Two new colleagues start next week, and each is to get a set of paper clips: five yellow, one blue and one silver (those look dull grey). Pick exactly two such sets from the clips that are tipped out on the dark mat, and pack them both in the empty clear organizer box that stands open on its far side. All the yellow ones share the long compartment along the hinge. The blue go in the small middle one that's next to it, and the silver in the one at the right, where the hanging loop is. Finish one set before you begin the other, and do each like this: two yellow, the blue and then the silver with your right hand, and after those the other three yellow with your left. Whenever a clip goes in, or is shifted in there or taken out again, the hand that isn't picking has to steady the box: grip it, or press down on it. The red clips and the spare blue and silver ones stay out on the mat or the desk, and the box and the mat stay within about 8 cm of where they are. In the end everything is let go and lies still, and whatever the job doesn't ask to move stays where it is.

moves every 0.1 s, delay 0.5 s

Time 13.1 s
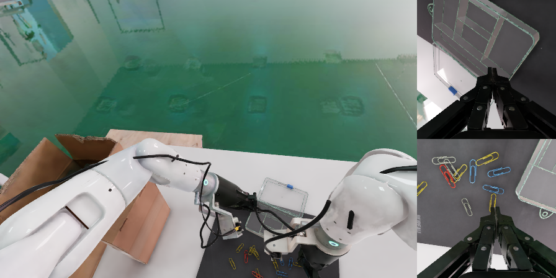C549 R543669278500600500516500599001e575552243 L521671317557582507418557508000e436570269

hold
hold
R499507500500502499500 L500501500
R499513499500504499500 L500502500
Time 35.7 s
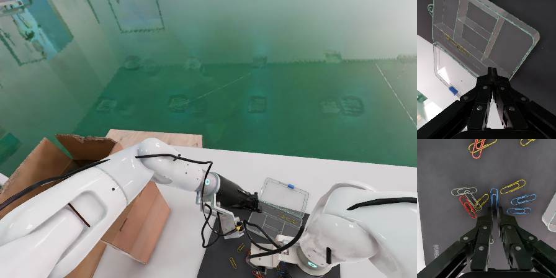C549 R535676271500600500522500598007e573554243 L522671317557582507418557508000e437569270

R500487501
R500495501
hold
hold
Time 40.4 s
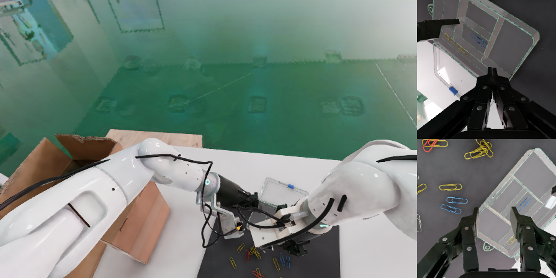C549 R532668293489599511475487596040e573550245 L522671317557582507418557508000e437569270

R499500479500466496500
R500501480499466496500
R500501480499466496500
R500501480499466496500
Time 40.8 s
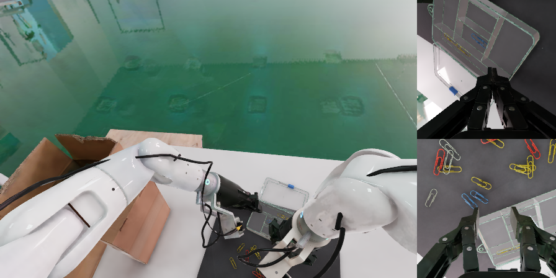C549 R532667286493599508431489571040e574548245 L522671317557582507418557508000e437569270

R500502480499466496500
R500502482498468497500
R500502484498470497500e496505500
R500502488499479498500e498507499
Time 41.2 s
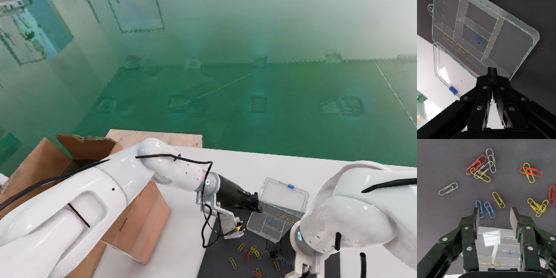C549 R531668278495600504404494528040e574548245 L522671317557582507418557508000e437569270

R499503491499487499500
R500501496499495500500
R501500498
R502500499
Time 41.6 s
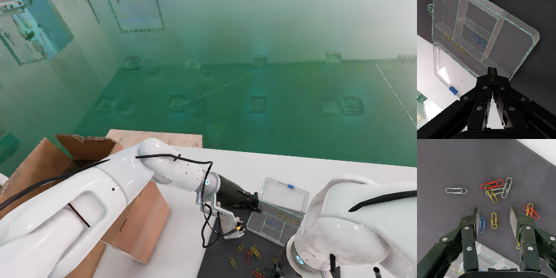C549 R531669271498600501402499480040e572547246 L522671317557582507418557508000e437569270

hold
hold
hold
hold
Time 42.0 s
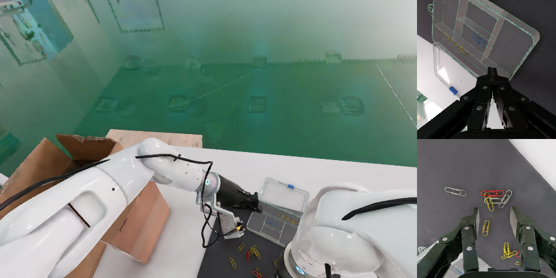C549 R530669268499600499407499464040e571549246 L522671317557582507418557508000e437569270

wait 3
R500506500
R500512500501500499500
R499515500
R498515500
R499510501
R499505500e501509496
R498502501501499500490e501507497
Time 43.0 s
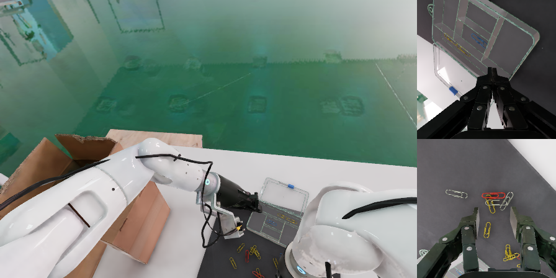C549 R531671268500600499406499465040e571550246 L522671317557582507418557508000e437569270

R499501500501500500490
R500501500500500500462
R500501500500500500468
R500501500500500500472
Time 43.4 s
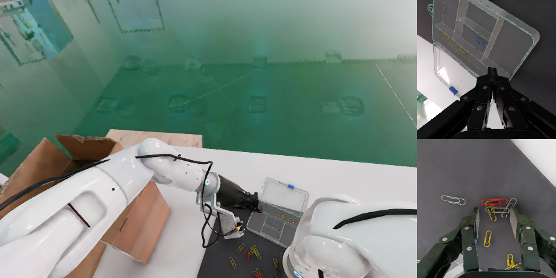C549 R531675268500600500407500464040e570553245 L522671317557582507418557508000e437569270

R500501500500499500472
R500501499500499500472
hold
hold
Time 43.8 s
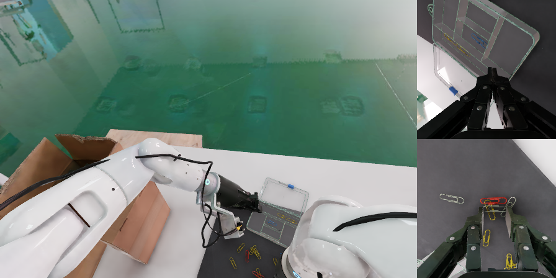C549 R530675268500600500407500464029e570555244 L522671317557582507418557508000e437569270

hold
hold
hold
R500499499
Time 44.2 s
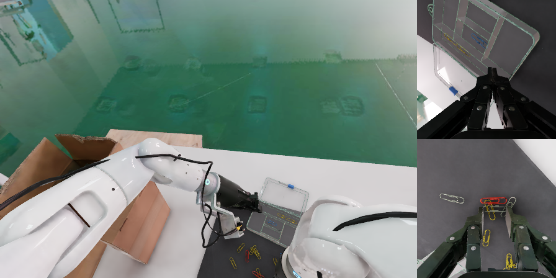C549 R530675268500600500407500464029e570554245 L522671317557582507418557508000e437569270

R500497500
R500492500
R501486500
R500482501
R500481501499500501490
R500488501
R500495501
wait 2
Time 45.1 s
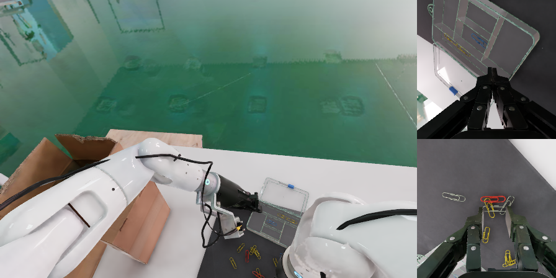C549 R530672268500600500407500464029e571553245 L522671317557582507418557508000e437569270

hold
hold
hold
hold
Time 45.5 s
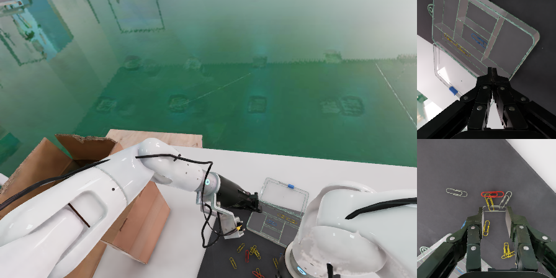C549 R530668268499600499407499464029e572550245 L522671317557582507418557508000e437569270

hold
R501500503500506500490
R502500505500512500490
R504501509501523500490
R505501512501531501490
R507502514500533501490
R507502514500534501490
R506502513500535502490
R506501514500534502490
R508501515500535502490
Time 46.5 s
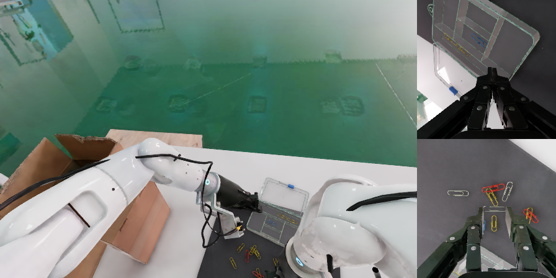C549 R531668271499600500401499488029e572550245 L522671317557582507418557508000e437569270

R506501515500535502490
R506501515499534502490
R505501515499534502490
R504501514499534503490
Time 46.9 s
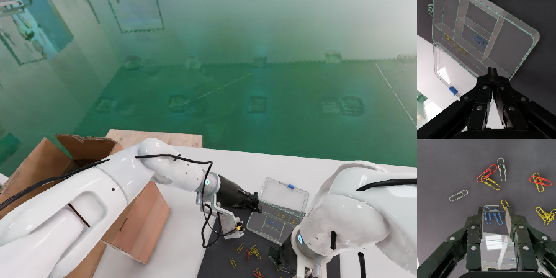C549 R534668276497600501408497538029e573552244 L522671317557582507418557508000e437569270

R504501514499534503490
R505501515499535502490
R504501515499534502490
R503502515499534503490
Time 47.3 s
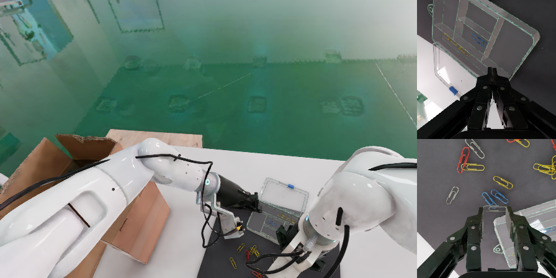C549 R537668282496600502439495579028e573553244 L522671317557582507418557508000e437569270

R505502515499534503490
R505502514498532503490
R504502513498529503490
R501502510499520502490
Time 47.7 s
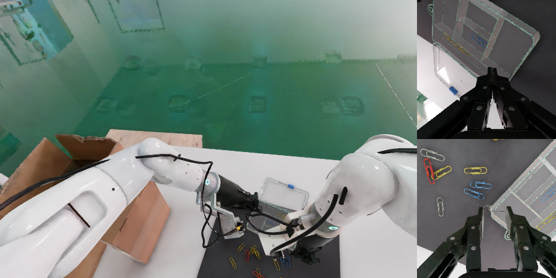C549 R539669288494600503486496599028e572553244 L522671317557582507418557508000e437569270

R500502507500512501490
R499509503500506501490
R499516501
R499516499
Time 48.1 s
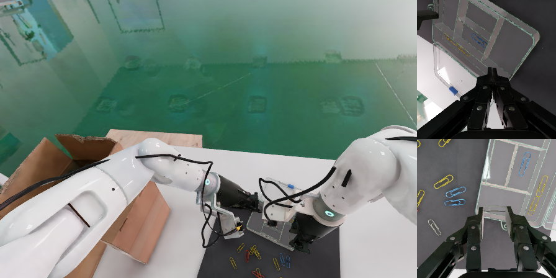C549 R541669294492600505534498594028e570554245 L522671317557582507418557508000e437569270

R499510501
R500505501500500500514
R499503500500500500506
R499502500
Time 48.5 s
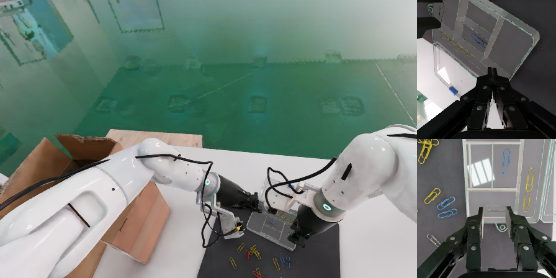C549 R542671296491599505549500587028e568554246 L522671317557582507418557508000e437569270

hold
hold
hold
hold
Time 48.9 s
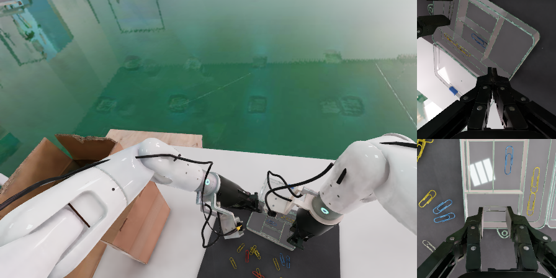C549 R542675296491599505549500587032e566556245 L522671317557582507418557508000e437569270

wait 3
R500490500 L499502499
R500480500
R502478502500505501466
R502483502500511502466
R503491504499522504477 L499497499
R503496506499530506500 L499493499
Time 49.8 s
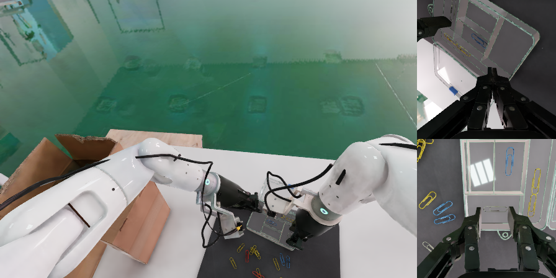C549 R541675296491599505549500587034e567556245 L522671317557582507418557508000e437569270

R504499506498534507500 L494489492498498503518
R503500506497533507500 L490487485496495507518
R503500507497534508500 L480491470494490515515
R503500507497534508500 L471496458492485521500
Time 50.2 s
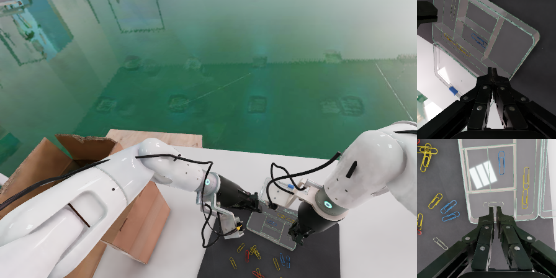C549 R541668297489599506560501580002e570554245 L522671317557582507418557508000e436569270

R504501506496533508500 L466498448491482524500e508479513
R502500507496533509500 L462498444492479527500e525478514
R503501506495531509500 L463500444494479527500e538482512
R504502505495528508500 L466502446495480527500e549486508
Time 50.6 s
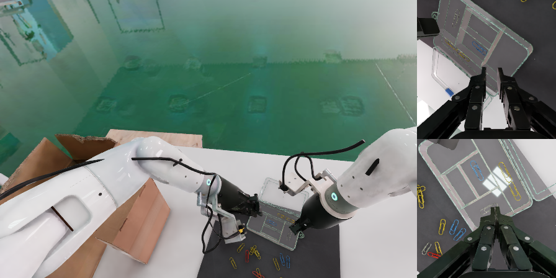C549 R542667300483598510590511543000e574555243 L518668312550586506414550498015e432567271

R502501504497520506500 L476502461497487520500e542489505
R501501502498512504500 L491501477499496510500
R501505501499506502500 L497500491500498503500
R500508501 L500500496
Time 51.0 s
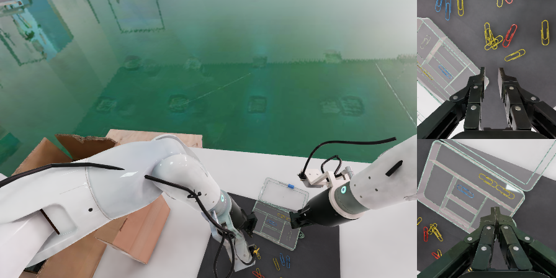C549 R544667303477596514597523495000e577557240 L507668295523597504407523471017e435561274

R498508500 L502499498e502487505
R499506501 L502499498e502485506
R499504501 L503498500
R500503500 L502499499
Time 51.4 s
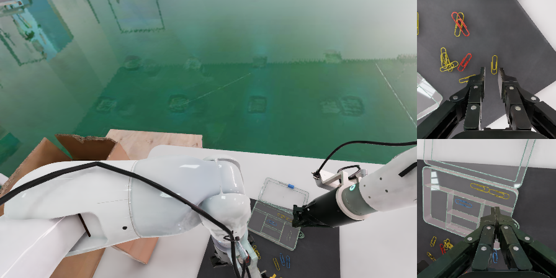C549 R545668304474595516591530470000e578558239 L498669282499600502411500454017e448558276

R500503499 L500500498
R500503498
R500502498e502497501
R500502498e502497501
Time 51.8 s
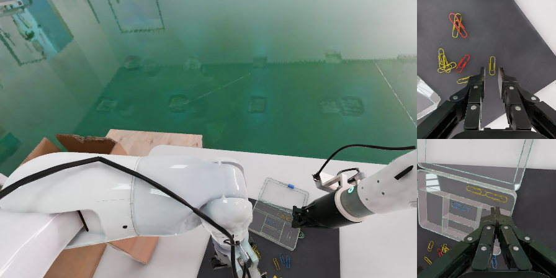C549 R545671305474595516590530469000e577559239 L498669282498600502411500454017e448555277

R501503498
R501503497
R501502497
R501502497
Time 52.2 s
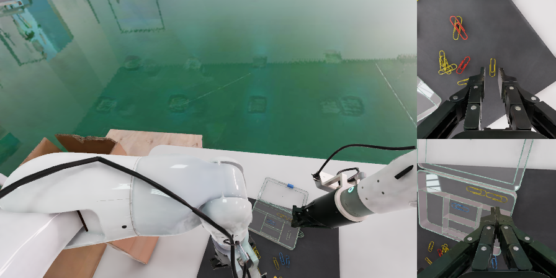C549 R545671305474595516590530469000e577559239 L498669281499600502411500455017e448555277

R501503497
R501503497
R501502497 L498507500
R501502497 L497513501500499500500
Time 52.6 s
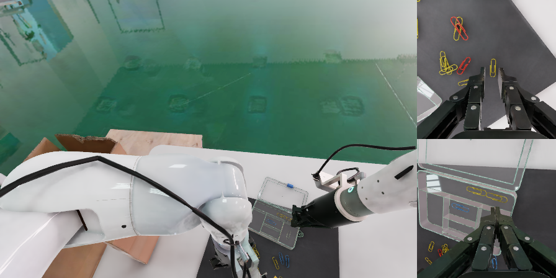C549 R545671305473595517590531469000e577558239 L498669281499600502411500455017e448555277

R501503497 L496516501
R501503497 L497515501
R501502497 L498511500
R501502497 L499507499
R501503497 L500504500e503498500
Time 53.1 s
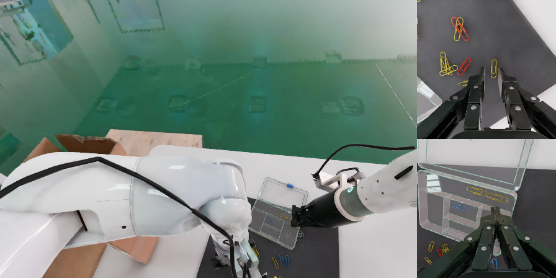C549 R545671305474595517590530469000e577558239 L498671282499600502411500454017e448555277

R501503497 L500504500e504498501
R501503497 L501502500
R501502497 L502501500
R501502497 L502501500
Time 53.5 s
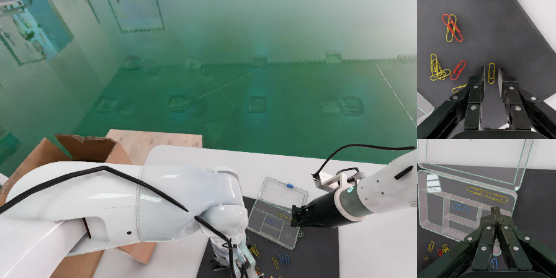C549 R545671305474595517590530469000e577558239 L497675282499600502411500454017e448558276

R501503497 L501501500
R501503497 L501501500
R501502497 L501501501
R501502497 L502501501
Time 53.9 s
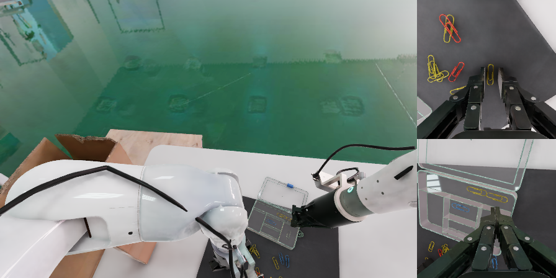C549 R545671305474595517590530469000e577558239 L496676282498600502411500454017e448557276

R501503497 L502501500
R501503497 L501502500
R501502497 L501502500
R501502497 L501503500500500500492
R501503497 L501503500500500500492
R501503497 L501503500500500500485
R501502497 L499503499500500501490
R501502497 L498503498500500501494
R501503497 L498503498500500501495
R501503497 L497503498500501500495
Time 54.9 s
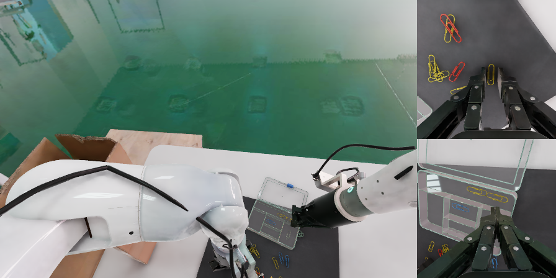C549 R545671305474595517590530469000e577558239 L497676282499600502412500453013e448557276

R501502497 L498503498
R501502497 L497503498
R501503497 L498503498
R501503497 L498503498
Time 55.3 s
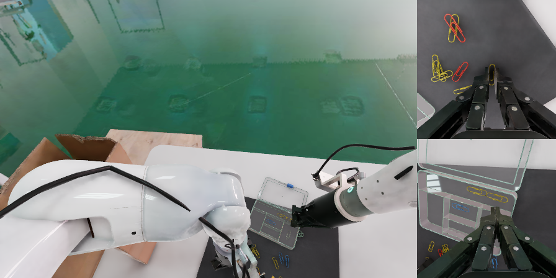C549 R545671305474595517590530469000e577558239 L498676282499600502412500453007e449557276

R501502497 L498503498
R501502497 L497500498
R501503497 L498497498
R501503497 L498491499
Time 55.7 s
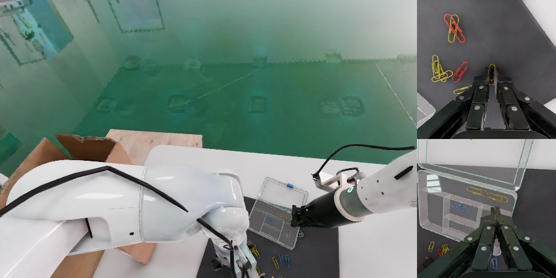C549 R545671305474595517590530469000e577558239 L498676282499600503411501454007e448557276

R501502497 L499486500
R501502497 L500483501
R501503497 L500482501
R501503497 L500489501
R501502497 L500496500
R501502497
R501503497
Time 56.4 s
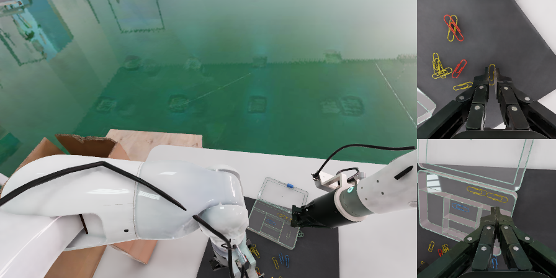C549 R545671305474595517590530469000e577558239 L497673282499600502411500454007e448555277

R501503497
R501502497
R501502497
R501503497
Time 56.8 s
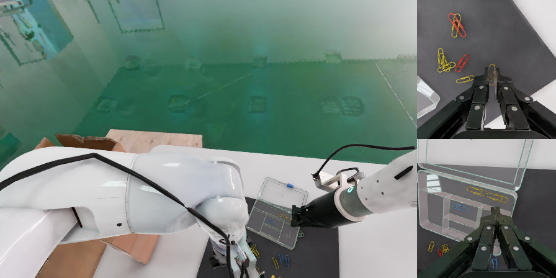C549 R545671305474595517590531469000e577558239 L497669282499600503411500454007e447553278

R501503497 L506497509501496498495
R501502497 L512495518502492496495
R501502497 L523496538503484491495
R501503497 L532499552504479487495
R501503497 L535500558504477486495
R501502497 L535501556503477485495
R501502497 L534502553501478485495
R501503497 L531504548500480486495
R501503497 L523503533500486490495
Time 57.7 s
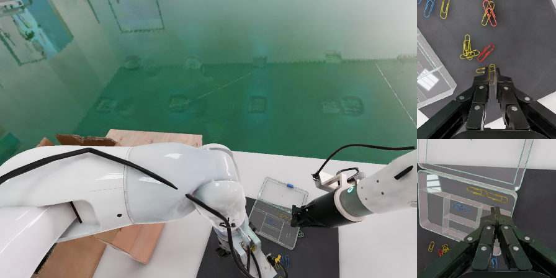C549 R545671305474595517590531469000e577558239 L504668292507600506420509441007e446553278

R501502497 L517502519500492493495
R501502497 L508509508500497497495
R501503497 L503516502
R501503497 L502516498
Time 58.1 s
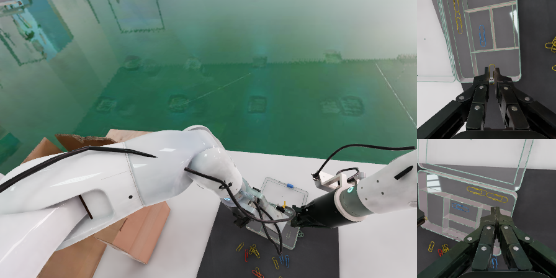C549 R545671305474595517590531469000e577558239 L517668314524596514446525419007e446556277

R501502497 L501511499
R501502497 L501505500500500500514
R501503497 L501502500500500500507
R501503497
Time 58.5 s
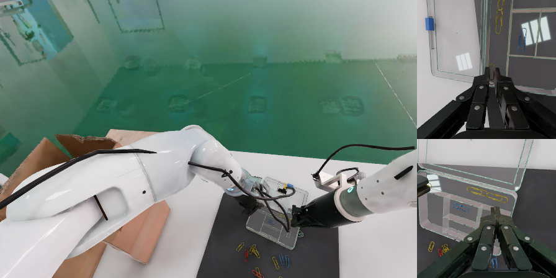C549 R545671305474595517590531469000e577558239 L522670322530594517458529414007e448559275

R501503497
R501502497
R501502497
R501503497
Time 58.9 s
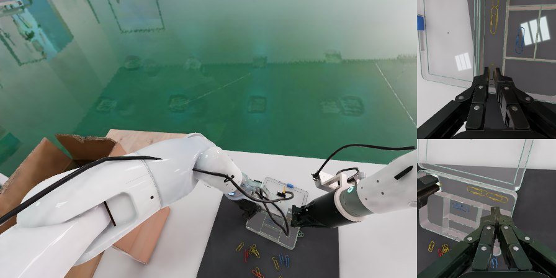C549 R545671305474595517590531469000e577558239 L523674322530594516458529414010e450561274

R501503497
R501502497
R501502497
R501503497 L501490500
R501503497 L501480500
R501502497 L497481497498495500507
R501502497 L490489494496490501506
R501503497 L483496485492481502505
R501503497 L480498480489473503500
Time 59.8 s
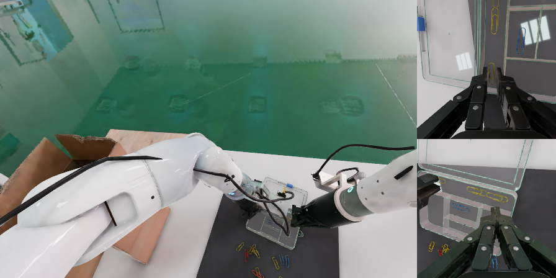C549 R544671305473595517590531469000e577558239 L523674321530594516458529414011e450561274

R501502497 L478500477489471504500
R501502497 L479500477490471504500
R501503497 L480500476491471504500
R501503497 L479500477491470505500
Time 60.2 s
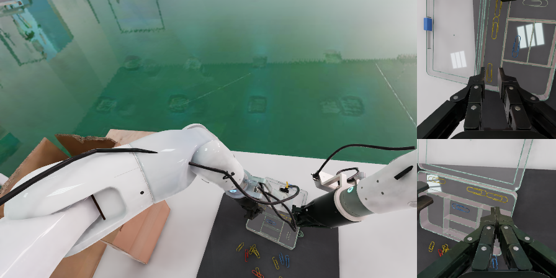C549 R544671305473595517590531469000e577558239 L522668318529595515469524408017e448558276

R501502497 L480500476492469505500
R501502497 L481501475493470505500
R501503497 L482503476494472504500e502498501
R501503497 L483504478494473504500e503496501
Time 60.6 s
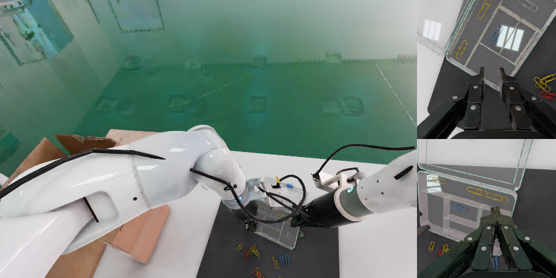C549 R544671305473595517590531469000e577558239 L514668308519598509511507401018e447558276

R501502497 L487503485496482504500
R501502497 L491502492498490503500
R501503497 L496501496500495501500
R501503497 L496501499
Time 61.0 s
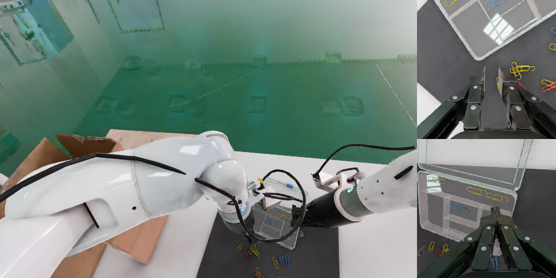C549 R544671305473595517590531469000e577558239 L506668298510599504554498416018e448558276

R501502497 L497501501
R501502497 L496501502
R501503497 L497501501
R501503497 L497501502e501496502
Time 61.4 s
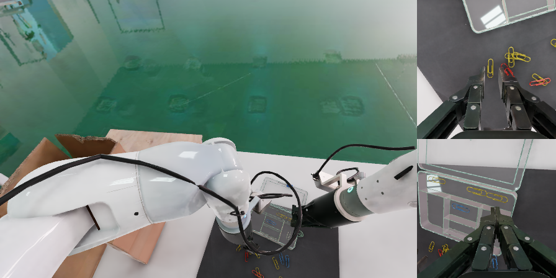C549 R544671305473595517590531469000e577558239 L502669292505600501572497431018e449558276

R501502497 L498500501e502496502
R501502497 L500499502
R501502497
R501503497
